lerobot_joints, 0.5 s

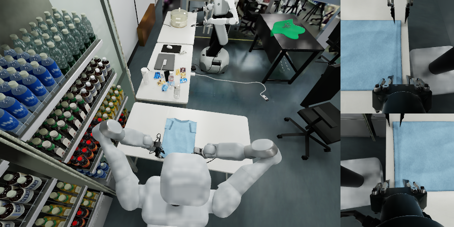R joints 52 44 -120 118 66 -20 -13, 337 -112 28, 3 40 -92, 99 -10 -1, 40. L joints -59 -61 132 -112 -69 3 17, 359 104 26, -4 -41 -91, -100 8 0, 39. Camera -90 23 1309, 57 4 -82, 7 -100 0
{"right_j1.pos": 52.4, "right_j2.pos": 44.5, "right_j3.pos": -119.9, "right_j4.pos": 118.4, "right_j5.pos": 65.6, "right_j6.pos": -20.1, "right_j7.pos": -12.9, "right_grip.pos": 45, "left_j1.pos": -58.8, "left_j2.pos": -61.0, "left_j3.pos": 132.2, "left_j4.pos": -112.2, "left_j5.pos": -68.6, "left_j6.pos": 2.6, "left_j7.pos": 17.1, "left_grip.pos": 44}

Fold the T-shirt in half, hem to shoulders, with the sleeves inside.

{"right_j1.pos": 50.4, "right_j2.pos": 45.5, "right_j3.pos": -119.9, "right_j4.pos": 116.8, "right_j5.pos": 64.6, "right_j6.pos": -18.9, "right_j7.pos": -12.6, "right_grip.pos": 22, "left_j1.pos": -57.0, "left_j2.pos": -61.0, "left_j3.pos": 132.2, "left_j4.pos": -111.5, "left_j5.pos": -68.2, "left_j6.pos": 2.4, "left_j7.pos": 16.0, "left_grip.pos": 22}
